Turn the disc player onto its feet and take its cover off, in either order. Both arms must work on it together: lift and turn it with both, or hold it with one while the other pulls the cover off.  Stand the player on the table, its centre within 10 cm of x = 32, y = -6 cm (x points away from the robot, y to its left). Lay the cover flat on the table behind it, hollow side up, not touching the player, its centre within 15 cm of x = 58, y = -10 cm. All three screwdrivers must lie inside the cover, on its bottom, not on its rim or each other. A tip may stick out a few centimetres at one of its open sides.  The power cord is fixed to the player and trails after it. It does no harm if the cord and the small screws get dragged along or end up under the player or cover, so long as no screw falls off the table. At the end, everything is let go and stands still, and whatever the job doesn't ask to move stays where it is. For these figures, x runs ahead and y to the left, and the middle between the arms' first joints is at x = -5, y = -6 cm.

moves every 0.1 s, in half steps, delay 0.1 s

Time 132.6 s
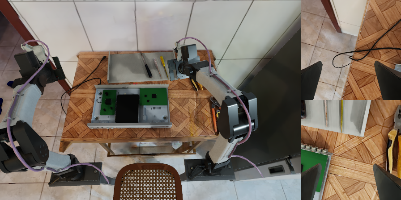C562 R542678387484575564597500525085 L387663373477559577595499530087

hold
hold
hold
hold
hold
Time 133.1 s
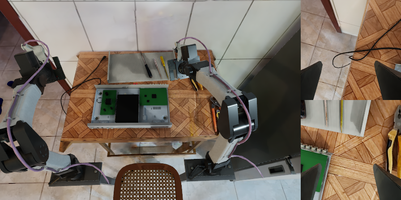C562 R542678387484575564597500525085 L387663373477559577595499530087

done
